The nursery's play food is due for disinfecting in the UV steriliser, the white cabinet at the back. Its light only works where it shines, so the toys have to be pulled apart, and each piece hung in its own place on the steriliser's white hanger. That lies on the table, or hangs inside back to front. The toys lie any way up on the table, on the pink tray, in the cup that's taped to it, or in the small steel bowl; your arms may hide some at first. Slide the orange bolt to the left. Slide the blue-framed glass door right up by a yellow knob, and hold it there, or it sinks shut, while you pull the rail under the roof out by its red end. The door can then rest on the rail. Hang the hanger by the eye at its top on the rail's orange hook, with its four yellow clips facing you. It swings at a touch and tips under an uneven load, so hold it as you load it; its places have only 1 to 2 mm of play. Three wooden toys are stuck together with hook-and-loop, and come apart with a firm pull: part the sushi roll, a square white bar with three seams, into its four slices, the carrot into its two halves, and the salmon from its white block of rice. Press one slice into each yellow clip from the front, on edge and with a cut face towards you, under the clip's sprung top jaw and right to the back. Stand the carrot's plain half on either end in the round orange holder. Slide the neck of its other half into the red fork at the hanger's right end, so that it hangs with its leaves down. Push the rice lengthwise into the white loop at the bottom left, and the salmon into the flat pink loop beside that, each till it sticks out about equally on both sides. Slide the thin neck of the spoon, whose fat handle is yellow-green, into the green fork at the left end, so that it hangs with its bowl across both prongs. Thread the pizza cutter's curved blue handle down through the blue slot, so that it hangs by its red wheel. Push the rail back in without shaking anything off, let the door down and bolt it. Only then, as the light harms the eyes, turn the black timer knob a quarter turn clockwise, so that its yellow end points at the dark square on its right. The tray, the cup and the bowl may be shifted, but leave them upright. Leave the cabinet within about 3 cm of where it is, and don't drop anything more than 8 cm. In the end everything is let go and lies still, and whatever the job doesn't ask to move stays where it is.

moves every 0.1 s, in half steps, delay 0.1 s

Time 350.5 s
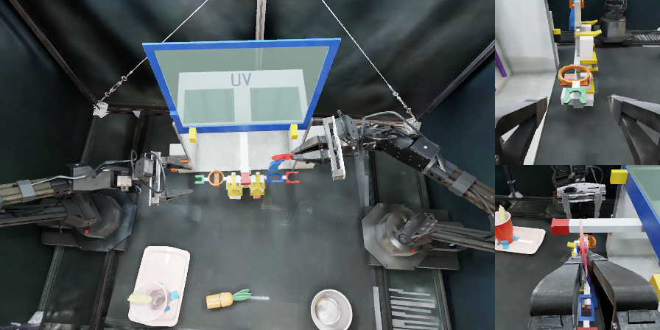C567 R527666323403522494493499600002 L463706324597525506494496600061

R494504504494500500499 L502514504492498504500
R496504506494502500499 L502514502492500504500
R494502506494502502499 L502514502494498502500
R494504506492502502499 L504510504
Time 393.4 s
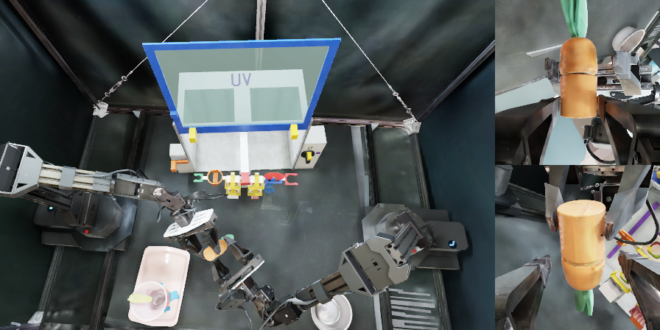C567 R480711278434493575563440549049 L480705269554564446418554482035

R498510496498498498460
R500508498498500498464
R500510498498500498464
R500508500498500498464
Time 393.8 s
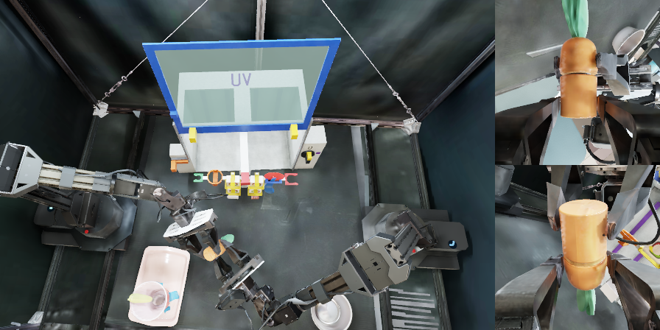C567 R480712278434493575563440550037 L480705269554564446418554482035

R500508498
R500508498
R500510500
R500510500
R500510502 L500496498
R502512500 L498494496
R504516504 L496488494
R506518506 L494480492
R514522499 L491478488
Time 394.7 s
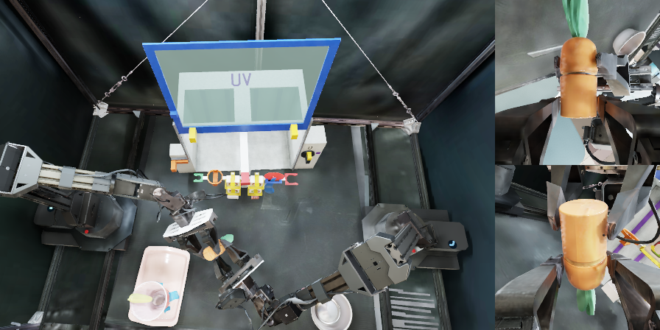C567 R480712278434493574563441551037 L479705269554565447417553481035

R520528497 L491474486
R531526482 L493478486
R540518464 L498486494
R550512462506490500490 L504494500510506496490
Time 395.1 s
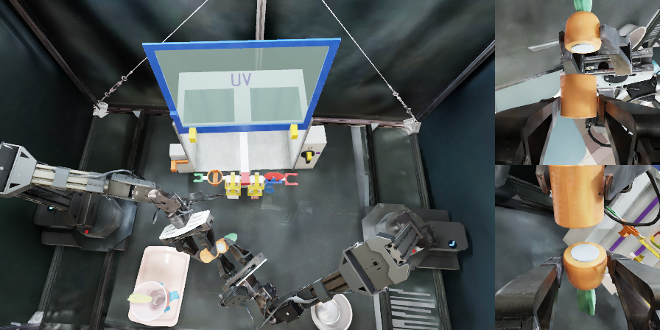C567 R484715278435495576563440550037 L478703268554565446417553482035

R557506469510484500490 L506500502516512495490
R562490497514472501490 L512508503526520493490
R563480519514464501490 L516518503532524492490
R568478533512458501490 L516524503536528492490
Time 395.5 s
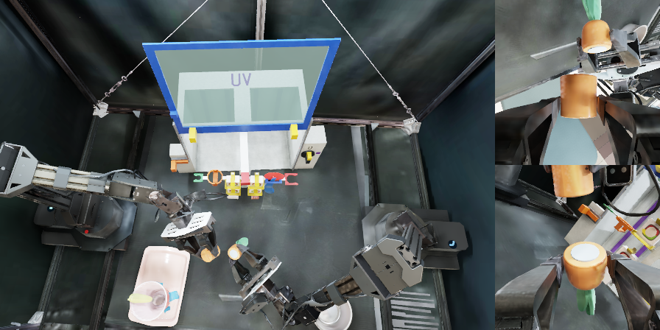C567 R494715275424490564555437555037 L479704268551570450418557496035

R568482539508456500490 L518524503536528492490
R547490530504470498490 L514516503526520495490
R549494530498472496490 L514514503524520493490
R558496531494468496490 L516518505528522493490
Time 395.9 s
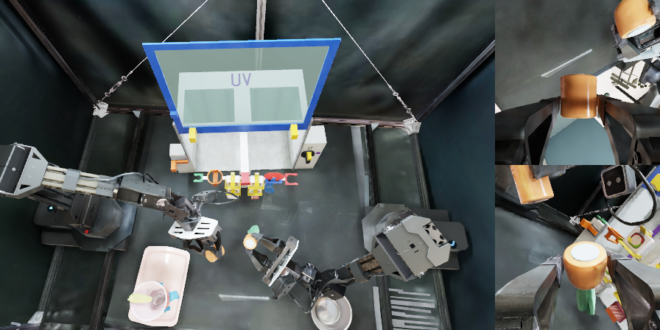C567 R503711281412489547543437565037 L481708269547577456421558517035

R553496529494472498490 L514514503524518493490
R556498539490476498490 L516514503524518493490
R562500537484474499490 L520518505528522493490
R558502535486478497490 L520516503526520493490
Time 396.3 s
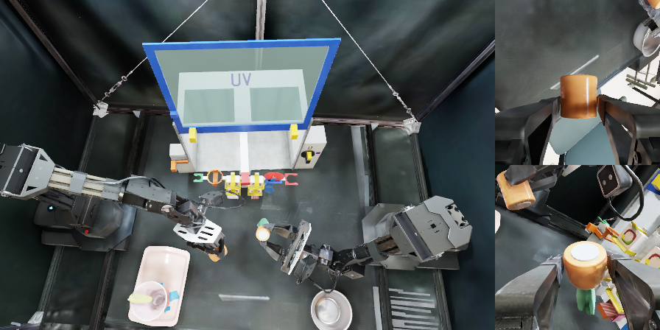C567 R513708287406490532531444576037 L482712270544581462425557534035

R560504539482480497490 L520516503526520493490
R564506539476480497490 L522518507526520493490
R560506539478484497490 L522516507524520493490
R562506541476488497490 L522516507526520491490
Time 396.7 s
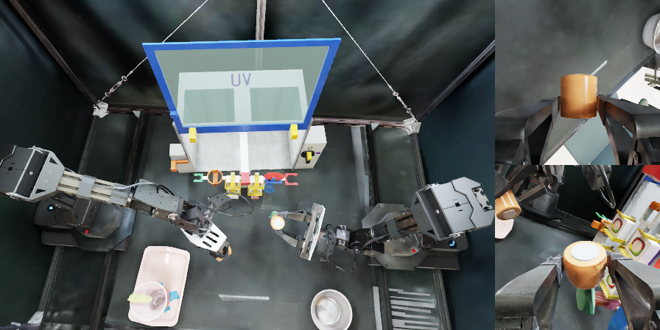C567 R522705294403492522523455586037 L485716271542585469431552550035

R566508543474490499490 L522518507528522491490
R562508541474492499490 L522518505526520491490
R564510545474498499490 L524520507526522491490
R566508545470500499490 L526522509528524491490
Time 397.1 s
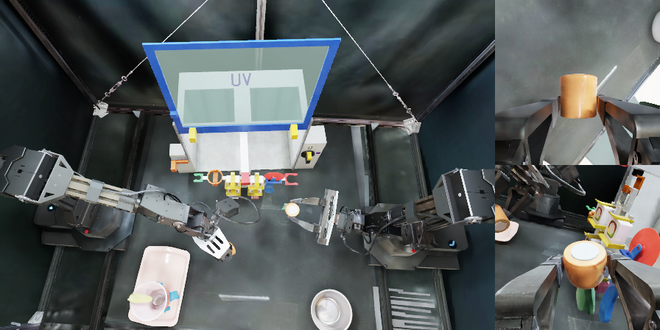C567 R532703302402492519520471594037 L487721272542588477439546564035

R556512537474500497490 L524518509526520493490
R556514541474504497490 L526522509528522493490
R560516543472506497490 L532526508532524490490
R546518534480506497490 L526520507524518493490
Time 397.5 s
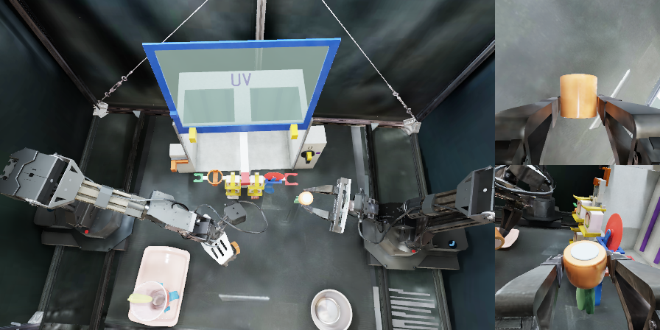C567 R542701310403493521522487597037 L491726274542590486449536579035

R546518538480508495490 L528522509524520491490
R548518536476508495490 L533528514530524491490
R557518553476514495490 L539536518535528488490
R555520551478514493490 L541538518537530488490
